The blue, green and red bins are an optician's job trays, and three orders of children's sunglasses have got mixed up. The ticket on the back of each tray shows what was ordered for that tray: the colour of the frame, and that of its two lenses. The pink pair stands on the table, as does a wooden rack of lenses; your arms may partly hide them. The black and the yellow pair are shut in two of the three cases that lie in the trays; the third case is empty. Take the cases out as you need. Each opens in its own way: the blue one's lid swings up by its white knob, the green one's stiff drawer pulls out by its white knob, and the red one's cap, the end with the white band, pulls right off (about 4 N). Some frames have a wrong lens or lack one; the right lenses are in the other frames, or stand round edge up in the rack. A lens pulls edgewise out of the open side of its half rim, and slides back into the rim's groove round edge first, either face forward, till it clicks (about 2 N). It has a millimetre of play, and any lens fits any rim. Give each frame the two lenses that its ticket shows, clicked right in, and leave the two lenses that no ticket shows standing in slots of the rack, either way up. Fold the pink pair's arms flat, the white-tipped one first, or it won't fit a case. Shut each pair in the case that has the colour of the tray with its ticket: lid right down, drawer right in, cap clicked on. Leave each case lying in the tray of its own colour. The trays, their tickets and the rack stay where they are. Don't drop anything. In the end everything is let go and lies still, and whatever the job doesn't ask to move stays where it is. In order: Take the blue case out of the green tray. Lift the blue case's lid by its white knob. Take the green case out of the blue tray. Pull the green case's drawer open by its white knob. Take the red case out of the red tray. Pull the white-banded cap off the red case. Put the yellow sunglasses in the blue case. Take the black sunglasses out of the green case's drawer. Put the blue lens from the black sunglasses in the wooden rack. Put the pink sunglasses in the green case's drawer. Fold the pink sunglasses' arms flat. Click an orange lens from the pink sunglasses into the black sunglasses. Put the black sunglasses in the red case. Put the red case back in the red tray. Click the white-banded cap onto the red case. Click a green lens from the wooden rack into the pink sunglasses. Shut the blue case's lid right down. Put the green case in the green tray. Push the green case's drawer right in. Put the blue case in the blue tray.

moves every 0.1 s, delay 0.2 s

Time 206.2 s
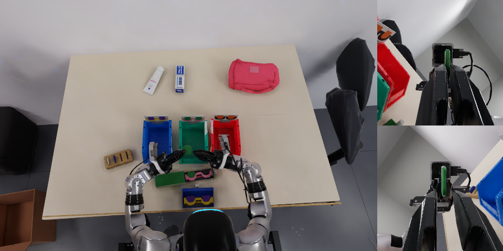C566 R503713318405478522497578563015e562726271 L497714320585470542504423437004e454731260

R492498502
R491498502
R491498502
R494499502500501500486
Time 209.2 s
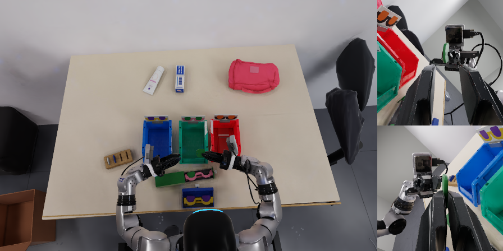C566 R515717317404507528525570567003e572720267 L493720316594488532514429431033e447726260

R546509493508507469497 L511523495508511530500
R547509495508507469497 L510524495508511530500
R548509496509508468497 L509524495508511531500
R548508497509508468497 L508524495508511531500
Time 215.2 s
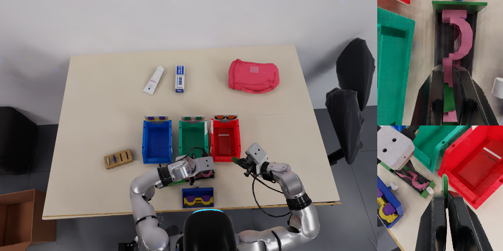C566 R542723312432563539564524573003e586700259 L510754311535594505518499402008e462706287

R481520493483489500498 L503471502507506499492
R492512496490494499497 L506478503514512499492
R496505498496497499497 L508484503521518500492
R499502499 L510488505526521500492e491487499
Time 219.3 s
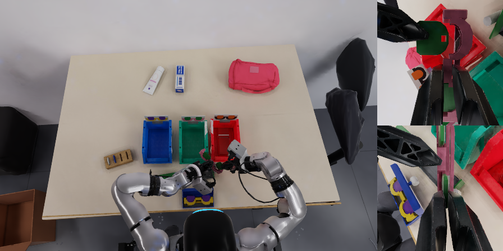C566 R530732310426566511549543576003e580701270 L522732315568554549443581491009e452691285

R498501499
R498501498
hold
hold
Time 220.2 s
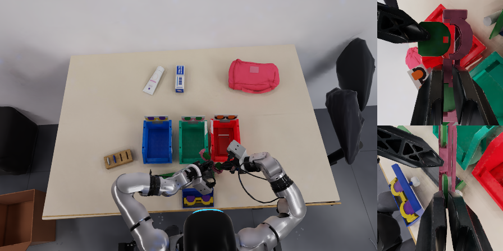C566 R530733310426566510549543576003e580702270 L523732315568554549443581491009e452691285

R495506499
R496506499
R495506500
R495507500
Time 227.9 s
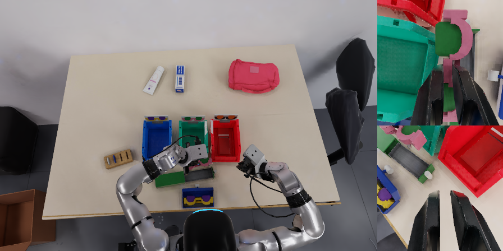C566 R545728310438571534564521574011e587695258 L509737316553584509516500401009e454694286

L503507489
L501508495
L499511498
L499513499
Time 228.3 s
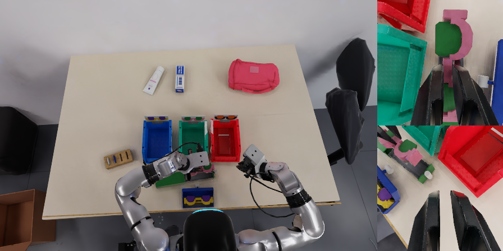C566 R545728310438571534564521574011e587695258 L511740312555583509515500401009e453697285

L499513500
L499512500
L499512499
L499512499
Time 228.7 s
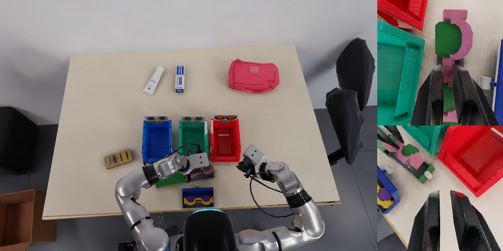C566 R545728310438571534564521574011e587695258 L511743311556583508516499401009e453699284

L499510499
L499507499
L499505499
L499504499
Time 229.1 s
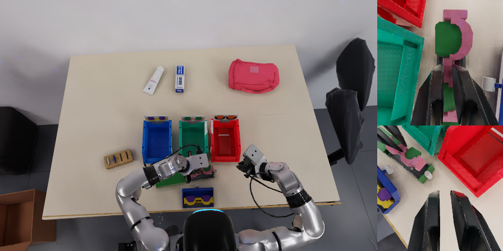C566 R545728310438571534564521574011e587695258 L511745311555583508516500401009e453700284

L499504498
L499504498
L499503498
hold
hold
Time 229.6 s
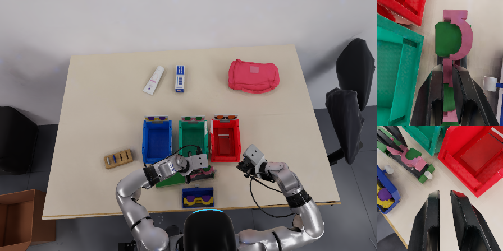C566 R545728310438571534564521574011e587695258 L511746311555583508516499401009e453700284

hold
hold
L499504500
L499508500
L499509501
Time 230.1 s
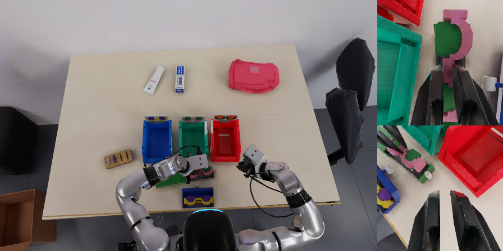C566 R545728310438571534564521574011e587695258 L511747311555583508515499401009e453701284

L499507502500499501492
L498506501500500502492
L495506500499500503492
L494506499
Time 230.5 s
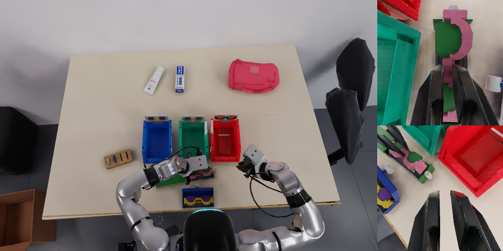C566 R545728310438571534564521574011e587695258 L510749311555583508515499401009e452702284

L496503500
L497501501
L498500501
L498500501
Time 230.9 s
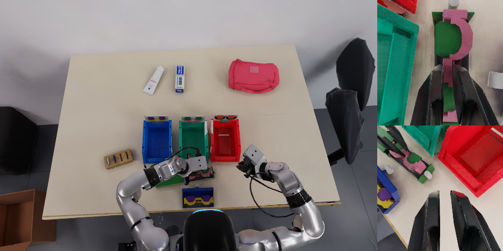C566 R545728310438571534564521574011e587695258 L509751311553584507515499401009e452702283

L498500501
L498500501
hold
L500504501499499508492
L501508501498499514492
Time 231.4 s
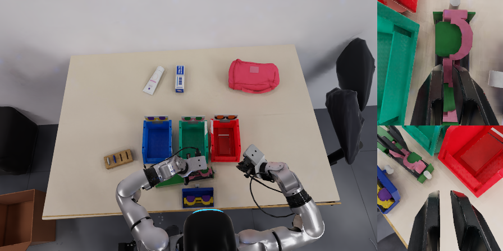C566 R545728310438571534564521574011e587695258 L509751311553585507515499401009e454702284

L500507500498499512492
L498507500498499510492
L500507500499500509492
L502508500499500510492
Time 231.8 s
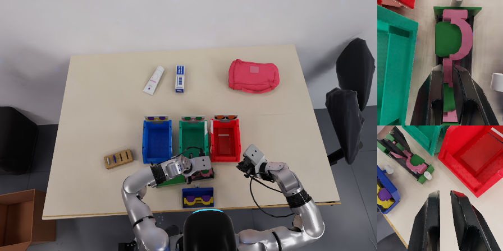C566 R545728310438571534564521574011e587695258 L509753311541591506516499401009e458701287

L501505498499500506492
L500502496500499503492
L500500496
L500500496
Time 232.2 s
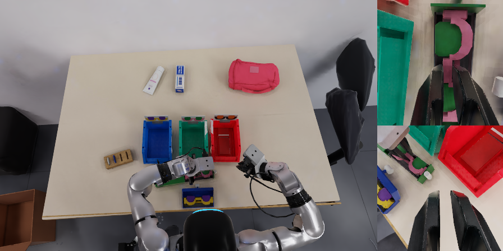C566 R545728310438571534564521574011e587695258 L510754311535594505515499401009e462701288

L500501497
L501501497
L501501497
L501501497
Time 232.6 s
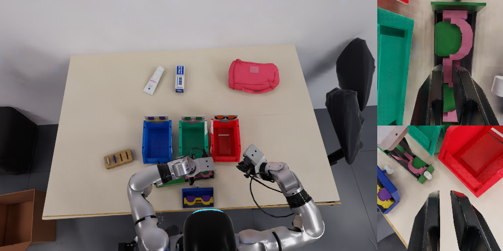C566 R545728310438571534564521574011e587695258 L510754310534594506516501401009e462701288

L501501497
L501501498
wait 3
L499500499500500500514
L499500500500500500508
hold
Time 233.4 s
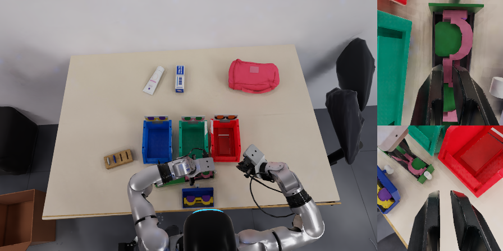C566 R545728310438571534564521574011e587695258 L510754310534594505516500401011e462701288

L500499502
L500499503
L500498503
L500499502
hold
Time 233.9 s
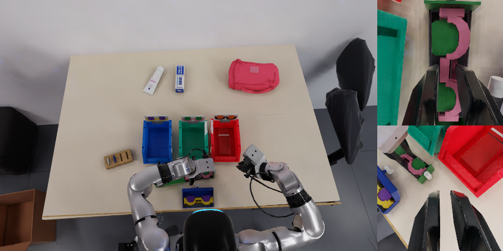C566 R545728310438571534564521574011e587695258 L510755309534594504516499401016e462701288

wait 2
R495502498502493498529 L498491501
R491503497503486496529 L496483500
R486507496506476493516 L487472497500501498500
R482509494507470492500 L479465493499501495500
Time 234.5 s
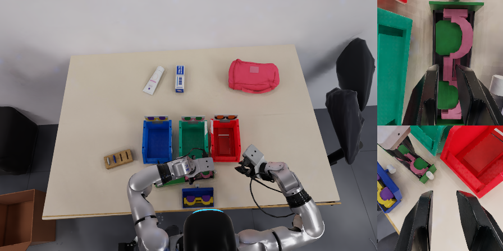C566 R544728309437571532561520577030e587695258 L509753310534594506516501401016e460700287

R482512493508467490500 L463472490500501491540
R482512492508466490500 L454483486500502487540
R482512492508466490500 L449493485501503484536
R482512492508466490500 L450496486503505483517
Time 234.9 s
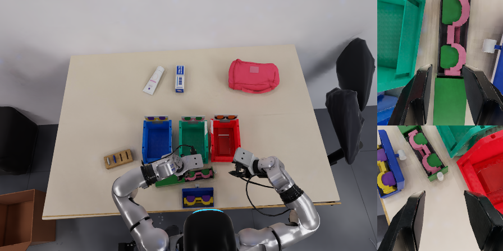C566 R537730307434574512526507596039e584696263 L494743308541591507520499402049e447693279

R483512493509467490500 L452504489504506483506
R483511493509466490500 L454511491505506484500
R483511494509466490500 L467516495505504488500
R483510494509466490500 L477516498504502493500
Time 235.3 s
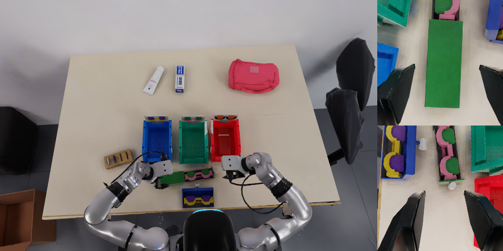C566 R531734304440580494485497599039e580699270 L475745303558581507517497402065e433692263

R483510494509467490500 L490511498501502496500
R483510494509467491500 L495506498
R483510494509466491500e481493520 L499503498
R484510495509466490500e479490520 L499504497
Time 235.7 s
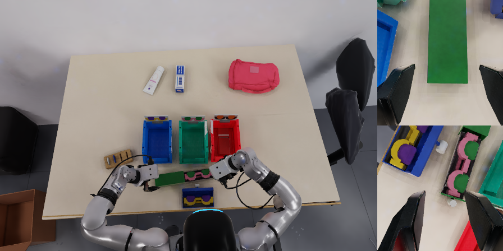C566 R524737302454586480446490584039e574700277 L470748303564577509514500401065e432693259

R484511493508466490500 L499504497
R483513492507466490500 L499503497
R483510495508466491500 L499502497
R483509496509466491500e471490516 L500502498
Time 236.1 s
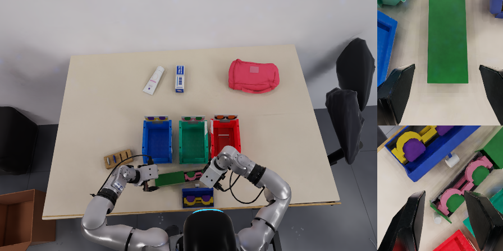C566 R518740300472592473416490553039e566698283 L470749303564577509514499401065e432693259

R484508497509467491500e470487514
R484509495509466490500
R488509496507474493500
R492505499506481494500
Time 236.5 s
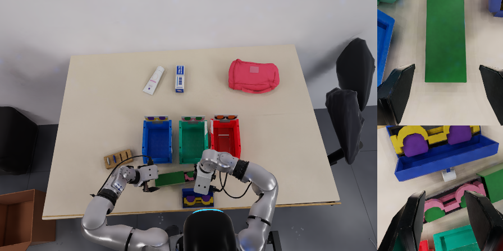C566 R512742298490596475402494519039e558696288 L469749302564577508514499401065e432694259

R497502501504490496500e489490503
R497500501502494498500e493489502
hold
R498499498
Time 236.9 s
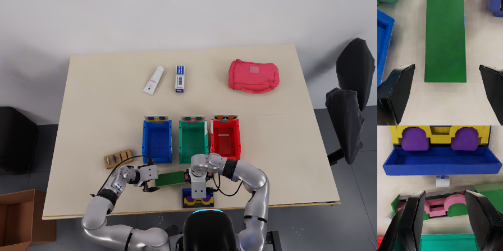C566 R509745298501598481400500497039e551695290 L469749302564577508514499401065e432694259

R497498499
R497498499
R498498499
hold
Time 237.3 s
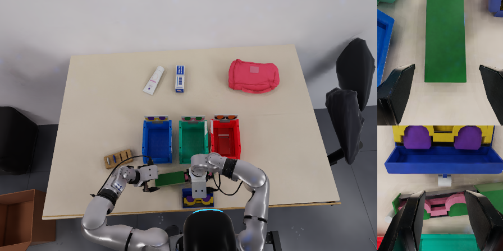C566 R509745298501598480400500497039e551694290 L469749302564577508514499401065e432694259

hold
hold
hold
R500507500500501500488
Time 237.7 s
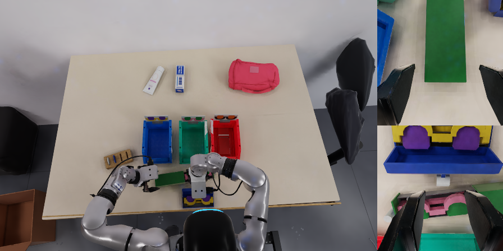C566 R509744298501598480400500497039e550694290 L469749302564577508514499401065e432694259

R500513499500501500488
R501513499501500500493
R502512500e498495500
R502511500e497492501
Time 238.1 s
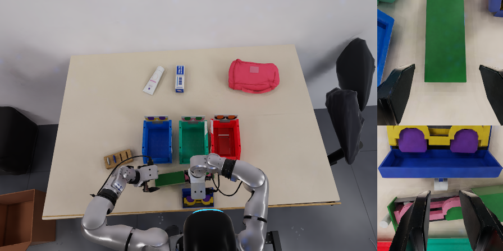C566 R508746297500598479400499497028e550694290 L469749302564577508514499401065e432694259

R503512499
R502509497
R501507498
R502509498
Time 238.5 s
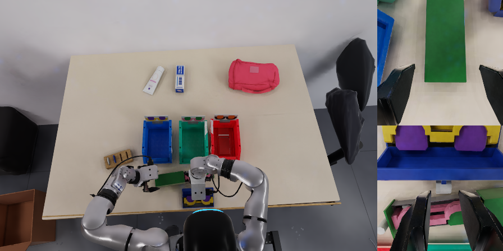C566 R509750297500598481400499497028e550693290 L469749302564577508514499401065e432694259

R502510498
R502509499e497497501
R501506500500500499472e497496501
R502504500500500499472
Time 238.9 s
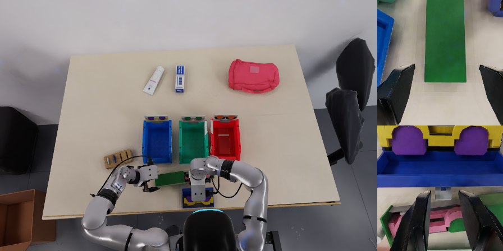C566 R509752297499598480400499497028e549694290 L469749302564577508514499401065e432694259

R500502498499500500485
R501501499499500500485
R501501499499500500485
R501501499
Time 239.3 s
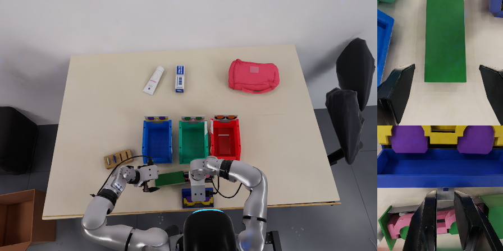C566 R509753297501598481400500497015e549693290 L469749302564577508514499401065e432694259

hold
hold
hold
hold
